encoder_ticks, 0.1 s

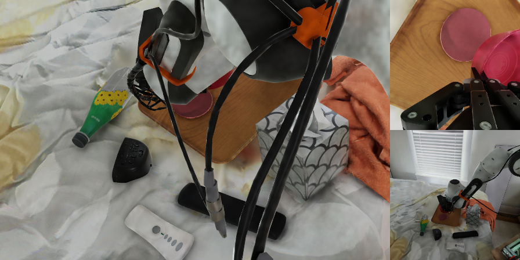R joints 41 50 -5 -99 -3 162 130, 575 425 75, 23 9 -97, 97 2 23, 3. Camera -122 205 862, 57 23 -79, 13 -97 -18
2520,2611,1994,918,2011,3887,3524,3

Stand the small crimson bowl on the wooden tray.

2498,2688,1980,1031,2011,3865,3521,0
